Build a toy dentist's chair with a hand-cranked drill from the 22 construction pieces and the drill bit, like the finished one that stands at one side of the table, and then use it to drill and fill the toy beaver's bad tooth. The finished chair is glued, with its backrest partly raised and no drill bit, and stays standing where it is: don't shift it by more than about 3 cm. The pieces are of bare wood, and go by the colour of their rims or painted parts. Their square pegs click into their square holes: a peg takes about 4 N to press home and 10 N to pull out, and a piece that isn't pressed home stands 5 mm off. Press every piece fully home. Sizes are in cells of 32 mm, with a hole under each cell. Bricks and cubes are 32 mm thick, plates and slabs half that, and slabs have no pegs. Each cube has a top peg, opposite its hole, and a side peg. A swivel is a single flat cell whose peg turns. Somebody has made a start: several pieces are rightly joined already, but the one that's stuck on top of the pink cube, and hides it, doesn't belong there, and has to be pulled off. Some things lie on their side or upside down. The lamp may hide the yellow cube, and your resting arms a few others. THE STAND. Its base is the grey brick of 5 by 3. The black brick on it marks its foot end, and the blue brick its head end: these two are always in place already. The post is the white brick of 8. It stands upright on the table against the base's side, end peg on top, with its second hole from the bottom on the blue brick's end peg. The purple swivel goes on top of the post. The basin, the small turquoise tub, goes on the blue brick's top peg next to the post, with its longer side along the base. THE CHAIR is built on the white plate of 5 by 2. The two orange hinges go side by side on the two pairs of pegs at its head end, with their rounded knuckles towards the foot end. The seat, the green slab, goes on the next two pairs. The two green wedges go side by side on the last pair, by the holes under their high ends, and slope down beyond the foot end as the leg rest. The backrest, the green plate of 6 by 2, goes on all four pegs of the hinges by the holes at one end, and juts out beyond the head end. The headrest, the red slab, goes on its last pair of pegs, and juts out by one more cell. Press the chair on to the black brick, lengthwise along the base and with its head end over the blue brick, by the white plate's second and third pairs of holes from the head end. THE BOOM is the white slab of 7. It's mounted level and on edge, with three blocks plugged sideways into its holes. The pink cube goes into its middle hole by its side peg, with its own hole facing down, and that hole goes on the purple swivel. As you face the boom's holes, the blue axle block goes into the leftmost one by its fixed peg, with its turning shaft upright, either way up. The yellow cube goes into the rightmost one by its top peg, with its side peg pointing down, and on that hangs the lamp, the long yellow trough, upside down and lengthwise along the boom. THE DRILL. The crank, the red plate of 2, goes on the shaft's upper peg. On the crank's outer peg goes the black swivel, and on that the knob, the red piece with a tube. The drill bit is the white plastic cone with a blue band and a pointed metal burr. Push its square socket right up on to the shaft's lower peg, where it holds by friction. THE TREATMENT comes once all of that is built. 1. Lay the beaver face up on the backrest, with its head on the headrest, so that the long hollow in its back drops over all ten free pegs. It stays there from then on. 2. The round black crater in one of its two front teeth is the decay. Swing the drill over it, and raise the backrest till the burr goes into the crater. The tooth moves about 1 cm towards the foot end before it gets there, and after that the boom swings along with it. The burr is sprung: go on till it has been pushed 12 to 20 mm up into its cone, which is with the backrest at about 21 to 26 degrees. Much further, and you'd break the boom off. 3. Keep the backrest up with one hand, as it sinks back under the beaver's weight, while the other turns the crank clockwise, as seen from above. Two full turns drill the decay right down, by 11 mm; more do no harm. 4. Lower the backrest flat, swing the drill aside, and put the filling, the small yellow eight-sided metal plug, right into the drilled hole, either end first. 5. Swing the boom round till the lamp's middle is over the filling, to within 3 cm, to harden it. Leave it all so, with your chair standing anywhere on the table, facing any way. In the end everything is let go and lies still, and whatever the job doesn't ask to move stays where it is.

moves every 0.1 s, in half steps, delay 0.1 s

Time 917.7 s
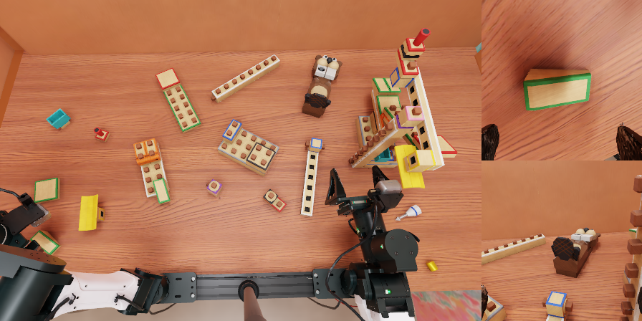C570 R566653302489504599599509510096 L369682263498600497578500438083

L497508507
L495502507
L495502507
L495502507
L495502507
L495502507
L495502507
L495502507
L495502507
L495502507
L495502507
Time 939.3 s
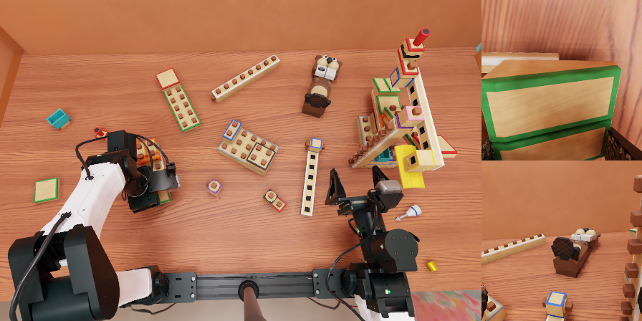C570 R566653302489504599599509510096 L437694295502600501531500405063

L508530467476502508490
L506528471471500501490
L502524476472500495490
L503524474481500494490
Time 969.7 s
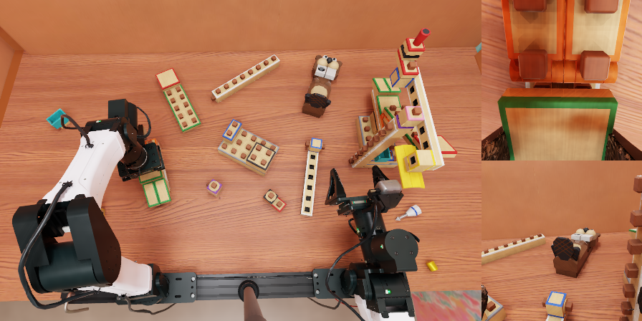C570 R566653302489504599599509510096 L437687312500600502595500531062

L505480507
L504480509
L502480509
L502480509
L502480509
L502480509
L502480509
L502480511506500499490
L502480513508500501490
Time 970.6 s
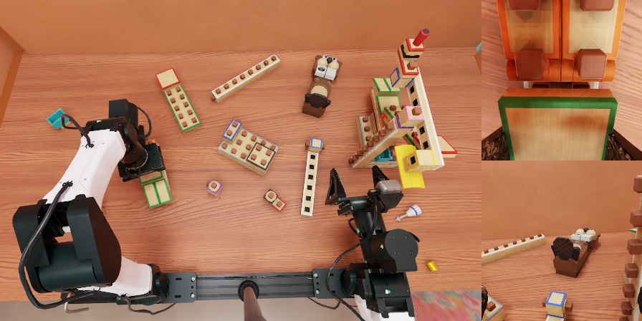C570 R566653302489504599599509510096 L437687312500600501595500531062

L500482512508500501490
L498484512508500501490
L496486511506500501490
L496486511506500501490
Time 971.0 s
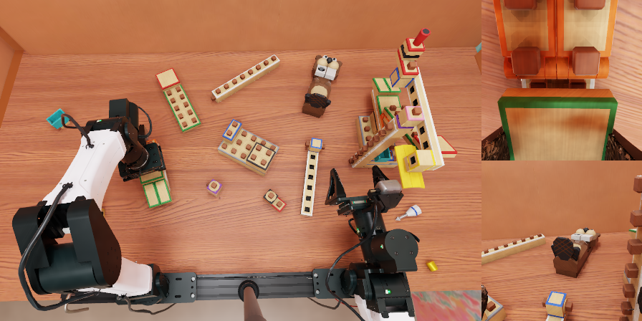C570 R566653302489504599599509510096 L438686312500600501595499530062

L496486511506500501490
L496486511506500501490
L496486511506500501490
L496488509
L497492506
L498496502
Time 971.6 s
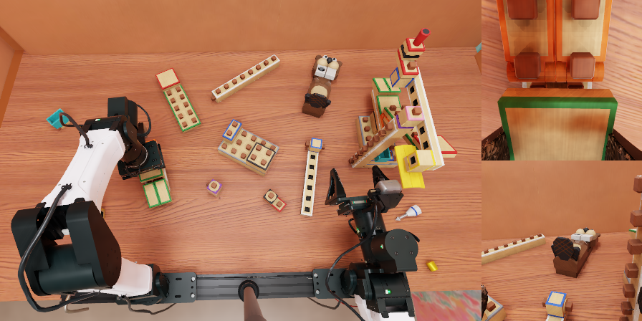C570 R566653302489504599599509510096 L438685313500600503595499530062

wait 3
L498506498498498500490
L501512496496498499490
L501514496
L501518492492498499490
L502524490490498498490
L501526492490498498490
L501526492490498498490
L502524490490498498490
L501522492492498499490
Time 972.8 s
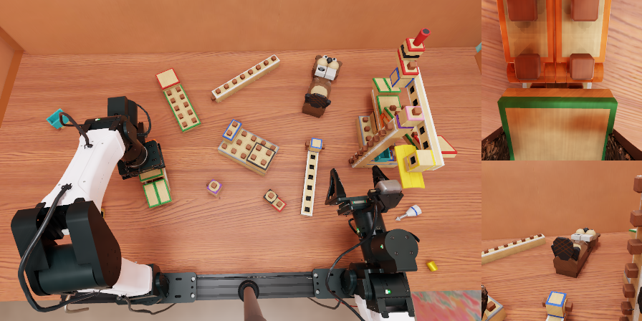C570 R566653302489504599599509510096 L438685313500600503595499530062

L501522492492498499490
L502522490492498499490
L502522490490498498490
L502522490490498498490
L501522492492498499490
L501522494492498499490
L501522492492498499490
L502522490492498499490
L502522490490498498490
L502522490490498498490
L501522492492498499490
L501522494492498499490
L501522492492498499490
L502522490492498499490
L502522490490498498490
L502522490490498498490
L501522492492498499490
L501522494492498499490
L501522492492498499490
L502522490492498499490
L502522490490498498490
L502522490490498498490
L501522492492498499490
L501522492492498499490
L501522492492498499490
L502522490492498499490
L502522490492498499490
L502522490490498498490
L502522490490498498490
L501522492492498499490
L501522492492498499490
L502522490492498499490
L502522490492498499490
L502522490490498498490
L502522490490498498490
L501522492492498499490
L501522492492498499490
L501522492492498499490
L502522490492498499490
L502522490492498499490
L502522490490498498490
L502522490490498498490
L501522492492498499490
L501522492492498499490
L501522492492498499490
L502522490492498499490
L502522490490498498490
L502522490490498498490
L501522492492498499490
L501522494492498499490
L501522492492498499490
L502522490492498499490
L500528488492498499490
L501534486490498498490
L501536484490498498490
L501536482490498498490
L502536480488498498490
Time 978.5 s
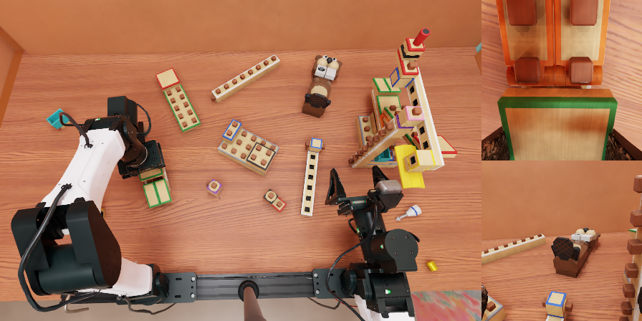C570 R566653302489504599599509510096 L438685314500600504595499530063

L504530480488498498490
L503522482488498498490
L503522482488498498490
L503522486488498498490
L502522488490498498490
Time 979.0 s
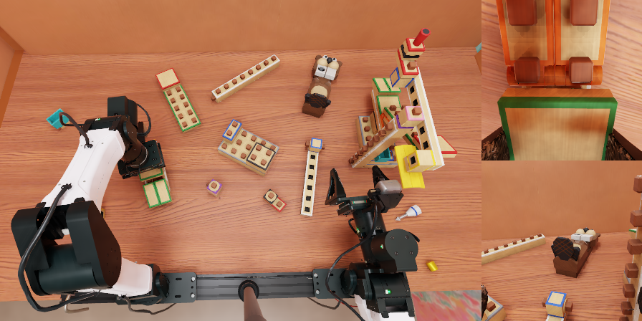C570 R566653302489504599599509510096 L438685313500600504595499530063

L502522490492498499490
L501522492492498499490
L502522490490498498490
L502522490490498498490
L501522492492498499490
L501522492492498499490
L502522490492498499490
L502522490490498498490
L502522490490498498490
L501522492492498499490
L501522492492498499490
L502522490492498499490
L502522490490498498490
L502522490490498498490
L502522490492498499490
L501522492492498499490
L502522490490498498490
L502522490490498498490
L501522492492498499490
L501522492492498499490
L501522492492498499490
L502522490490498498490
L500522490492498499490
L501522494492498499490
L501522492492498499490
L501522492492498499490
L501522492492498499490
L500522492492498499490
L501522492492498499490
L501518492492498499490
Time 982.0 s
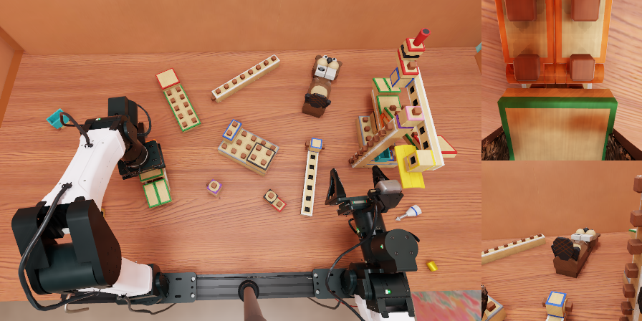C570 R566653302489504599599509510096 L438685313500600503595499530063

L501516494494498499490
L501516494494498499490
L501516494494498499490
L501516494494498499490
L501516494494498499490
L499514494
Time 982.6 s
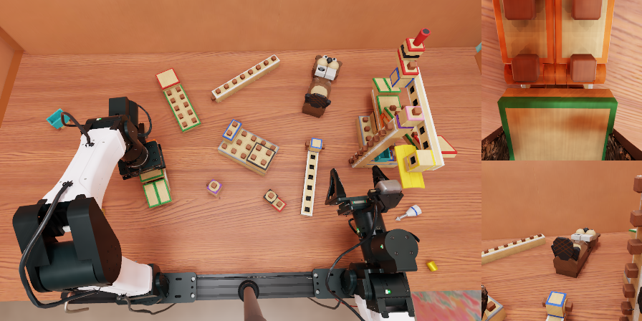C570 R566653302489504599599509510096 L438686313500600501595499530063

L501508496
L501506496
L501506496
L499512496
L499518496
L499518494
L501524494
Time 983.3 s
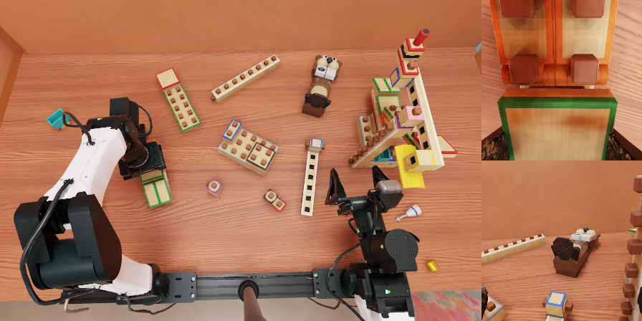C570 R566653302489504599599509510096 L438687313501600501595499531063

L501530494
L499528494
L501528484494500501490
L502528480492500500490
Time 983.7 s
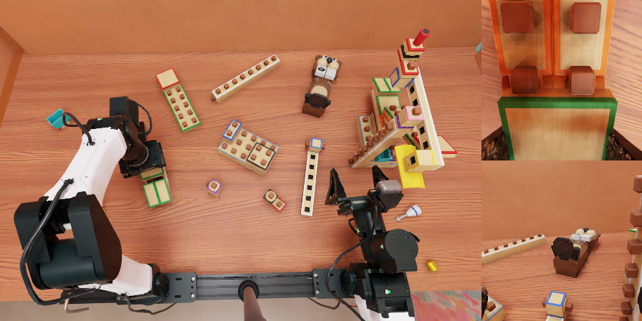C570 R566653302489504599599509510096 L437687315500600504595499531063

L502528480492500500490
L502528480492500500490
L502528480492500500490
L502528480492500500490
L502528480492500500490
L500534476492500500490
L501538472492500500490
L502540470492500500490
L502540470490500500490
L501540472488500500490
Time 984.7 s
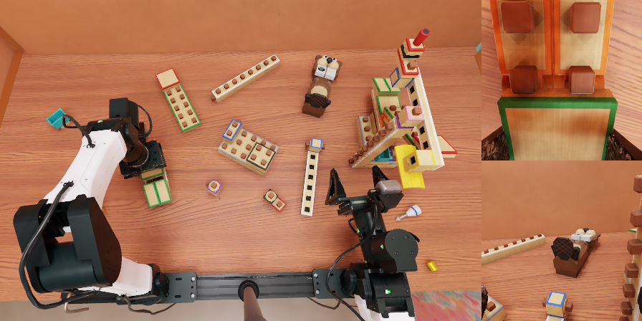C570 R566653302489504599599509510096 L437687315500600506595498531063

L500534476488500500490
L502526480488500500490
L502526480488500500490
L501528482488500500490
L501526482488500500490
L501526482488500500490
L501526482488500500490
L501526482488500500490
L501528482488500500490
L501528482488500500490
L500534476488500500490
L501540472488500500490
L500546467488500500490
L500546467488500500490
L502544468488500500490
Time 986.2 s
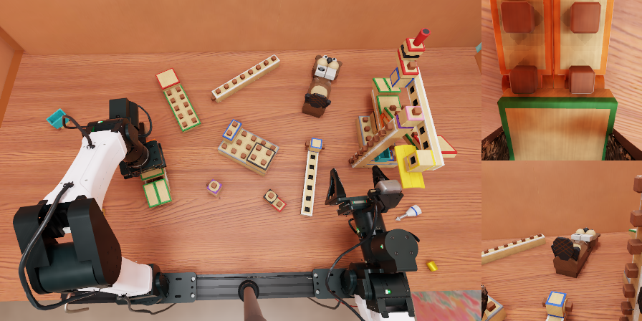C570 R566653302489504599599509510096 L437687315500600506595498531063

L502544468486500499490
L501536474486500499490
L502526480486500499490
L502526480486500499490
L501526482486500499490
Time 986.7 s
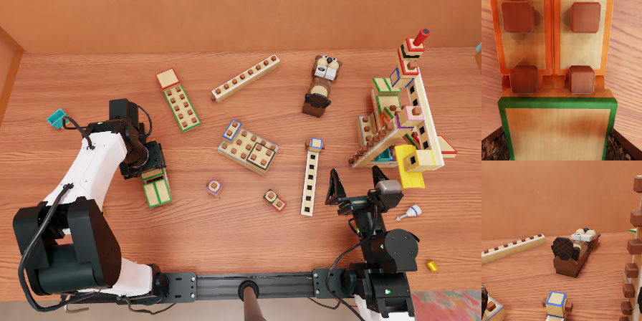C570 R566653302489504599599509510096 L437687315500600506595498531063

L501526482488500500490
L501526482488500500490
L501526482488500500490
L501526482488500500490
L501526482488500500490
L501526482488500500490
L501522482490500500490
L501516482490500500490
L501512482492500500490
L501506484494500501490
L501506484492500500490
L501506484492500500490
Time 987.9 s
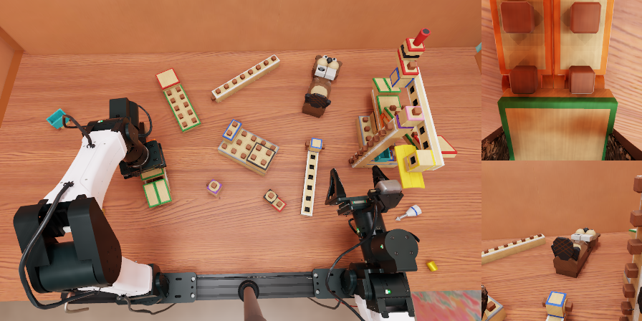C570 R566653302489504599599509510096 L437687314500600505595498531063

L501506486
L500506490
L500506490
L500506490
L500506490
L500506492
L500506492
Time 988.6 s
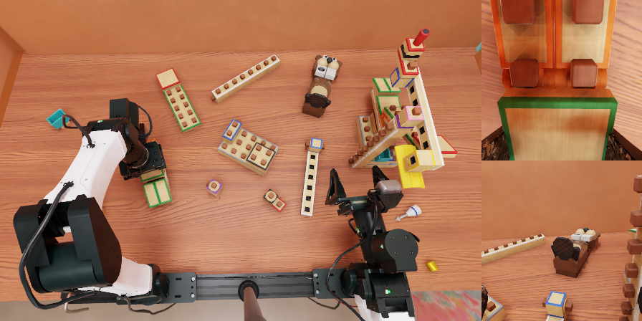C570 R566653302489504599599509510096 L438687313500600503595499531063

L499506494
L499506494
L501506494
L501506494
L501506494
L501506496
L501506494
L501506496
L501506496
L501506496
L501506496
L501506496
L501506496
L501506496
L502516488494500499490
L503524484492500499490
L502532480488500498490
L502536476486498499490
L503538474486498499490
L502540476486498497490
L502544476486498497490
L502542480488498498490
L501538484492498499490
L500536488494498499490
L501536486492498499490
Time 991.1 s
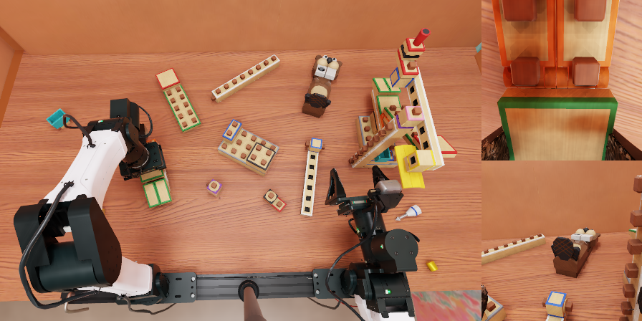C570 R566653302489504599599509510096 L437687313499600503595500531063

L501536484492500499490
L501536484492500499490
L501536484490500498490
L501536482490500498490
L501536484490500498490
L501536484490500498490
L501536484490500498490
L503522486492500499490
L502510490494500499490
L501498494498500500490
L500484500
L501484496
L500482498
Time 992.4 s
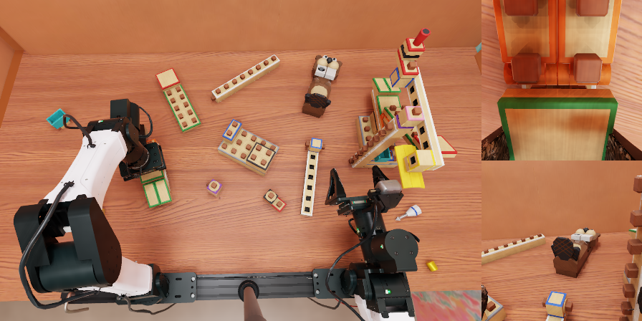C570 R566653302489504599599509510096 L438687312500600501595500531063

L499480508510500502490
L499480508510500502490
L499480508508500501490
L499480508508500500490
L499480508510500500490
L499480508510500500490
L499482508508500501490
L499480508508500501490
L499480508510500502490
L499482508510500500490
L499482508508500500490
L499480506508500501490
L499480508510500502490
L499480508510500502490
L499480508508500500490
L499482508508500500490
L499480508510500502490
L499480508510500502490
L499480508510500502490
L499480508508500500490
L499480508508500500490
L499482508508500501490
L498476510508500501490
L498470512508500501490
L498470512510500500490
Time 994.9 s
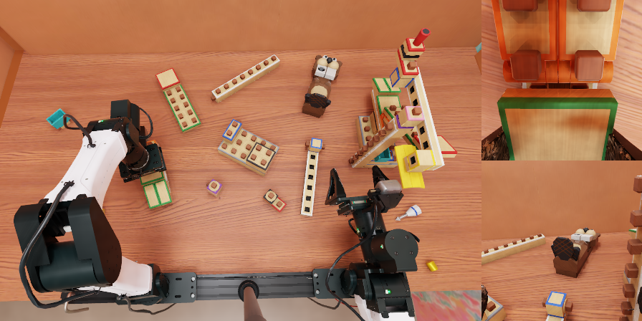C570 R566653302489504599599509510096 L438687311500600500595500531063

L499470518512500500490
L497476516512500500490
L497482514512500500490
L497482514512500500490
L498482512510500502490
L498484512510500502490
L498484512510500500490
L498484512510500500490
L498484512510500500490
L498484512510500502490
L498484512510500502490
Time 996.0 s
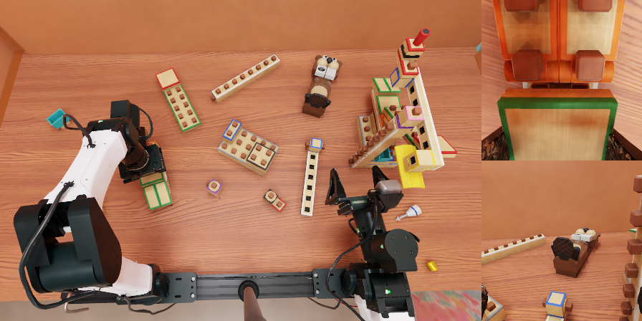C570 R566653302489504599599509510096 L438687311500600499595500531063

L499486508508500501490
L499488506508500501490
L499488506506500501490
L499488506
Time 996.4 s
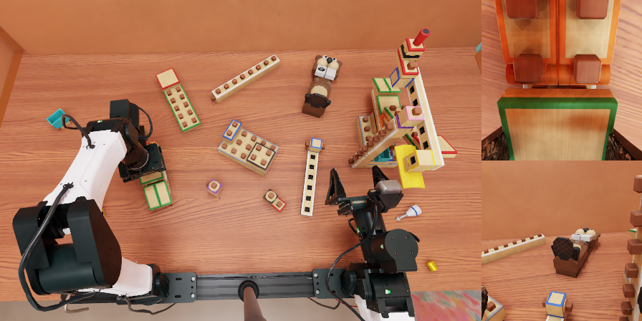C570 R566653302489504599599509510096 L438687311500600501595500531063

L499490504
L499490504
L499490504
L499490504
L499490504
L499490504
L499492504
L500496502
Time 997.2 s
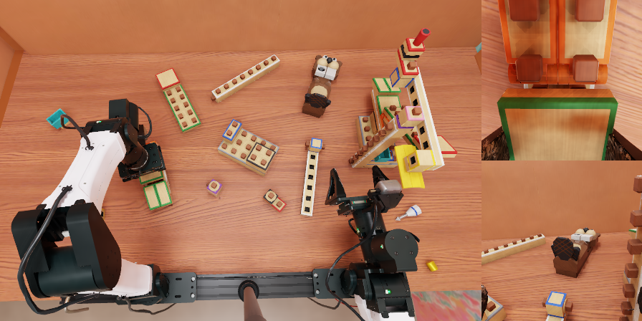C570 R566653302489504599599509510096 L438686312499600502595500531063

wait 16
L500506498
L501510496496500499490
L501512494
L502516490492500499490
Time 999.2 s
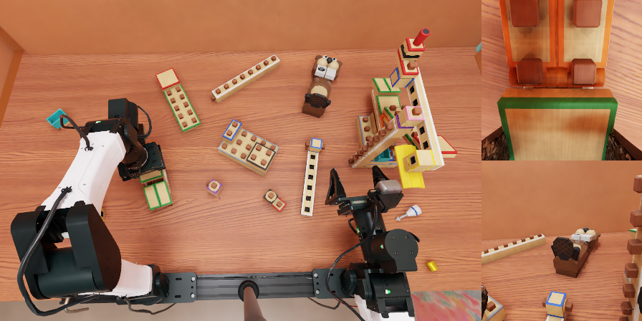C570 R566653302489504599599509510096 L438685312499600504595500531063

L503522486490500498490
L503522486490500498490
L503522486490500498490
L503522486490500498490
L503522486490500498490
L502520488490500498490
L501512492494500499490
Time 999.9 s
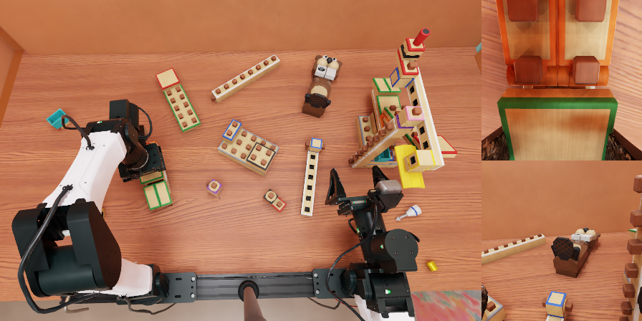C570 R566653302489504599599509510096 L438687311499600501595500531063

L501506494
L501506494
L501506494
L501512494
L501518494
L501520492
L501526492
L501530492
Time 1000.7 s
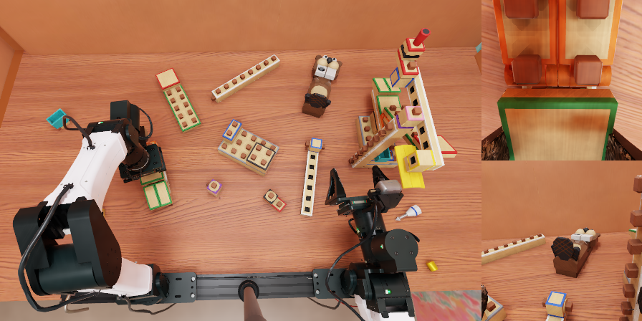C570 R566653302489504599599509510096 L438687311500600501595500531063

L501530492
L501530492494498499490
L501528492494498499490
L501528492494500499490
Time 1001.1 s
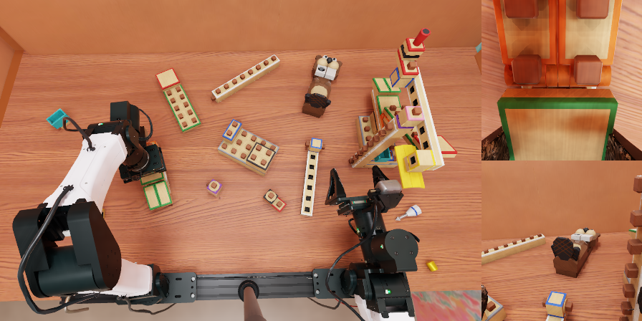C570 R566653302489504599599509510096 L438687311499600502595500531063

L501528492492500499490
L501528492492500499490
L501528492492500499490
L501528492492500499490
L501518494494500499490
L501506494
L501496496498500500490
L500484498
L500484498
L499482504
L499482508
L499482508
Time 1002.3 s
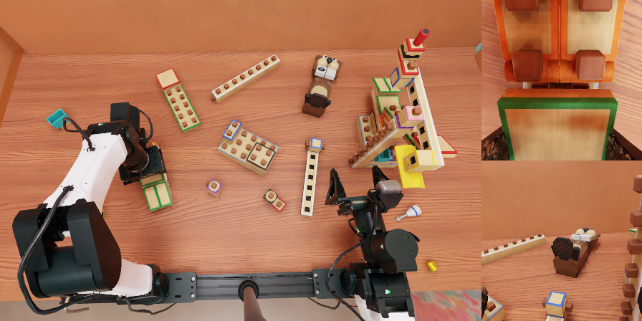C570 R566653302489504599599509510096 L438687310500600500595500531063

L498482510
L498482510
L498482512506500501490
L498482512506500501490
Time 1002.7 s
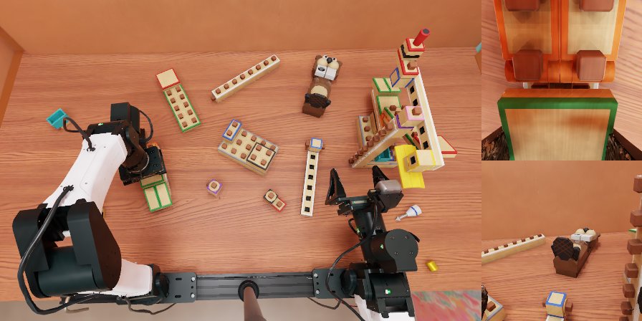C570 R566653302489504599599509510096 L438687309500600499595500531063

L498482512506500501490
L498482512506500501490
L498482512506500501490
L497482514508500501490
L497484514508500501490
L498488512506500501490
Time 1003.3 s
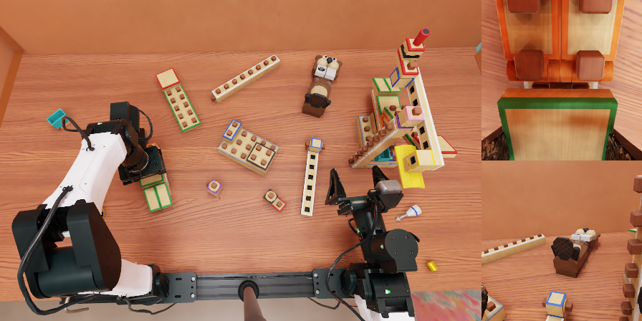C570 R566653302489504599599509510096 L438686309500600500595500531063

L498490510
L499492508
L499492508
L499494508
L499492508
L499492508
L499494508
L499494508
L499492508
L499494508
L499494508
L499494508
L499494508
L499494508
L499494506
L499494504
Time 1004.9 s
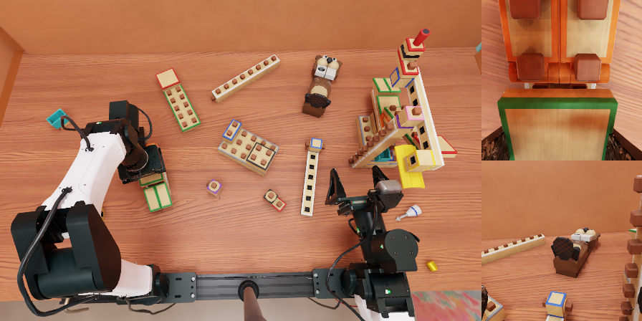C570 R566653302489504599599509510096 L438686310500600501595500531063

L499496504
L499496504
L500496502
hold
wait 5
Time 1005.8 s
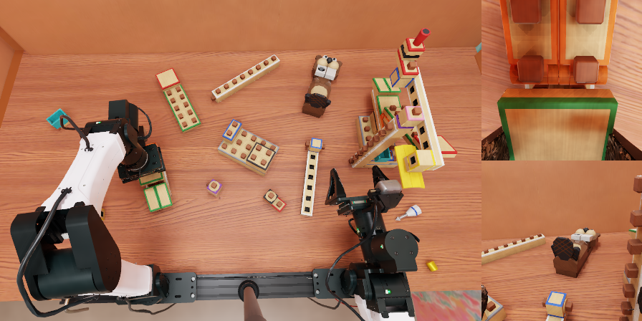C570 R566653302489504599599509510096 L438685310500600501595500531063

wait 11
L500506498
L503512494
L503512493
L504518489496500497490
L505526483494500497490
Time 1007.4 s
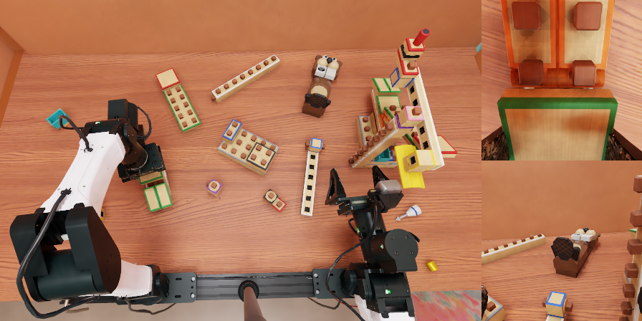C570 R566653302489504599599509510096 L438685311499600503595500531063

L504528480494500499490
L504528476492500499490
L504528478492500499490
L504526478492500499490
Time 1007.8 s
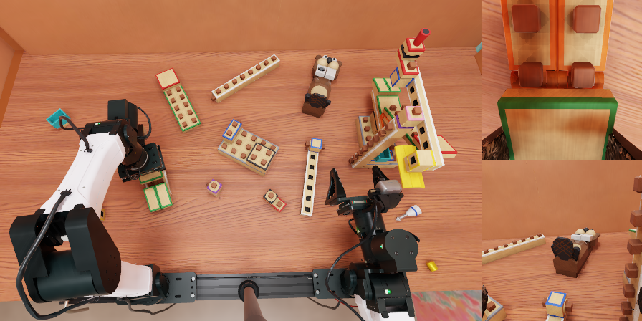C570 R566653302489504599599509510096 L438685312499600504595499531063

L504526478492500499490
L504524478492500499490
L504524478492500499490
L504524478492500499490
L504524478492500499490
L504524478492500499490
L504524478492500499490
L503518482492500499490
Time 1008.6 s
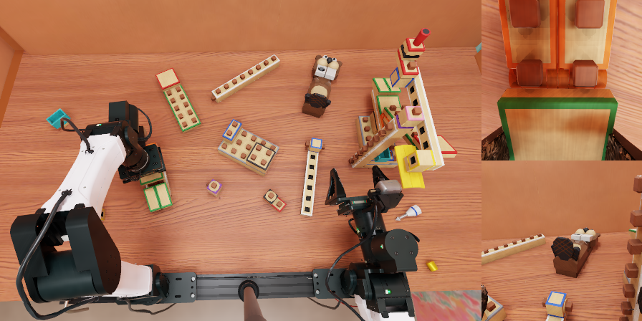C570 R566653302489504599599509510096 L438686310499600503595500531063

L504512491
L503508494
L503508496
L503508496
L503508496
L503508496
L503508494
L503508496
L501508496
L501508496
L501508496
L501508496
L501508496
L501506496
L501506496
L501506496
L501512496
L501518496494500499490
L501518496
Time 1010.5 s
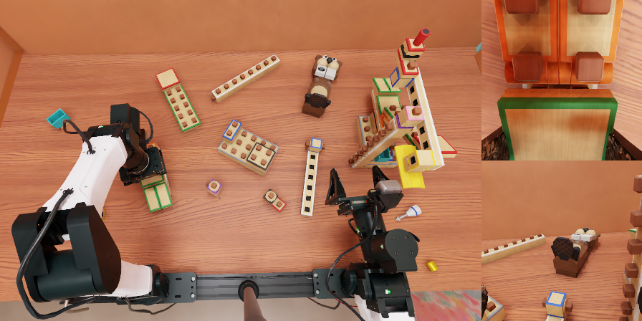C570 R566653302489504599599509510096 L438688309500600501595500531063

L500520498
L500520500
L500516498
L501512496
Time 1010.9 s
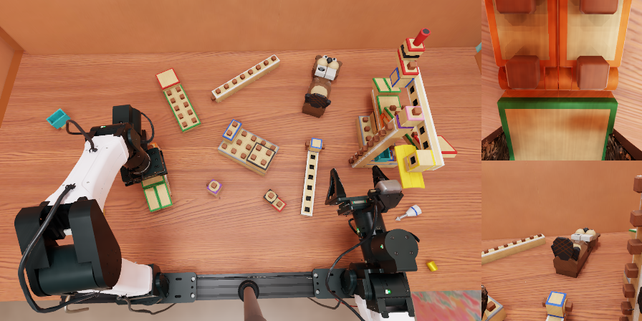C570 R566653302489504599599509510096 L438690309500600500595500531063

L501508496
L500508498
L500506498
L500506498
L500506498
L500506498
L500510498500498500490
L500514500
L500512498
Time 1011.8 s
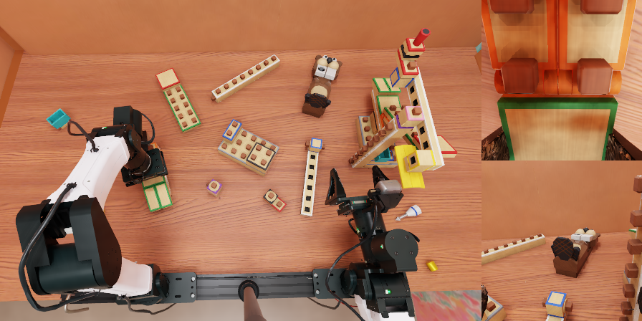C570 R566653302489504599599509510096 L438691309500600500595500531063

L500508498
L500504498
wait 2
L502506500
L502508500502500498490
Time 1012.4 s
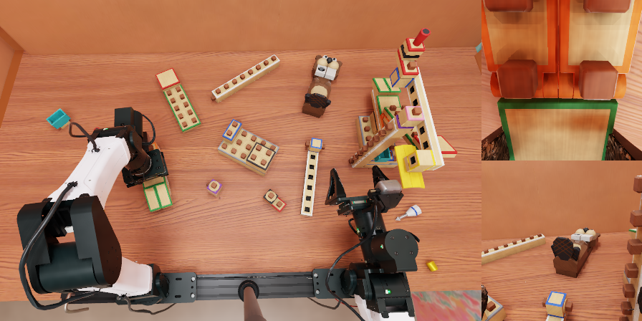C570 R566653302489504599599509510096 L438692309500600500595500532063

L500506500500498498490
L500502498
L502500500500500498490
L504502501500504498490
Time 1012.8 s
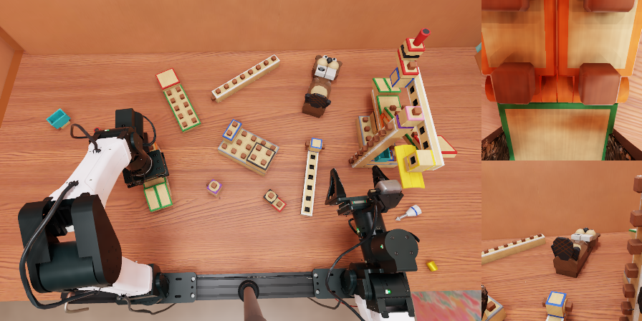C570 R566653302489504599599509510096 L438693309500600501595500532063

L502502502
L499502504502502500490
L500502502500500500490
L498502500500496500490
hold
L500502500500500498490
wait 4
L501510492496500499490
L503518486494500499490
L504526478491500496490
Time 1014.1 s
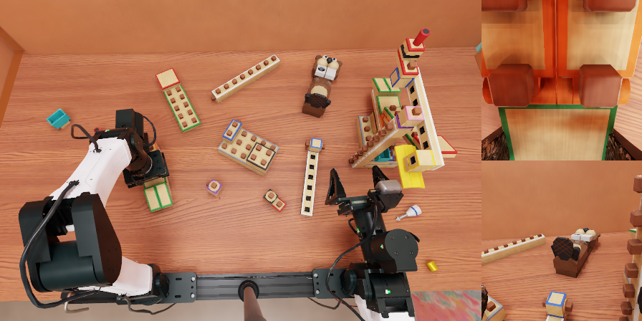C570 R566653302489504599599509510096 L438693309500600501595500532063

L503532472487500495490
L505538464485498495490
L508546459481500494490
L509554451477500494490
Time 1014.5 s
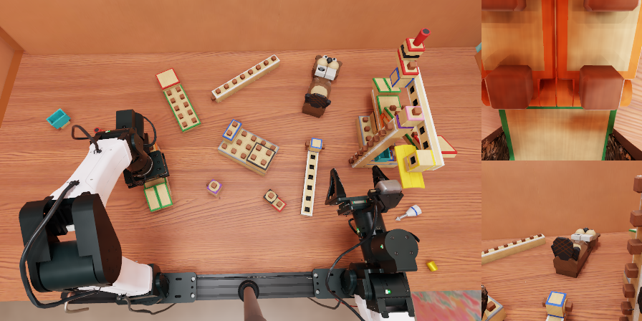C570 R566653302489504599599509510096 L438694309500600501595500532063

L510560445475500493490
L511566439471498493490
L512570435471498493490
L509566439469498490490
L509564443466500487490
L509566441470498486490
L510566437474498487490
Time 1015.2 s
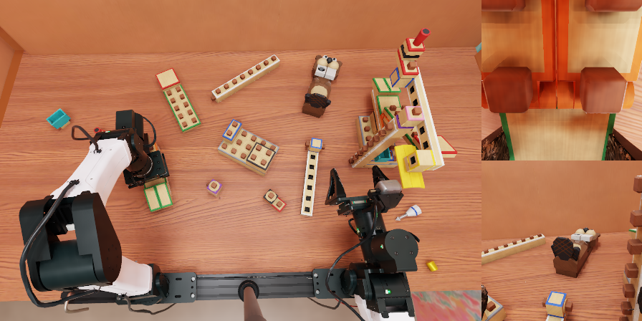C570 R566653302489504599599509510096 L438695309501600500595499532063

L510560435479498490490
L511562433481498492490
L513562431476500496490
L515562432472500499490
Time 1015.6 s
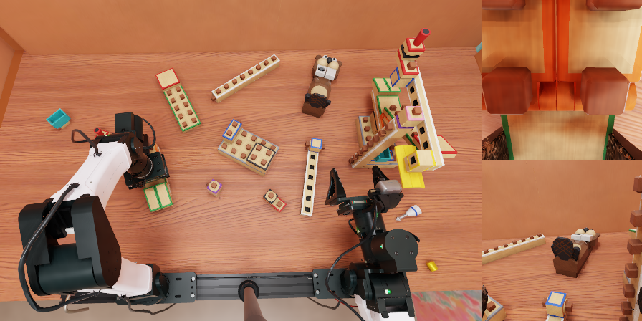C570 R566653302489504599599509510096 L438695309500600504595498532062

L514560434467500500490
L512560435465498502490
L511558439462498497490
L511558443460498497490
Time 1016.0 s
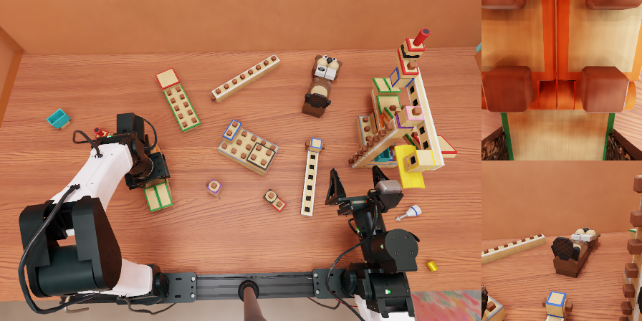C570 R566653302489504599599509510096 L438695309499600505595500532062

L509560441459498492490
L509560443461498491490
L509560439469498492490
L510562435475498493490
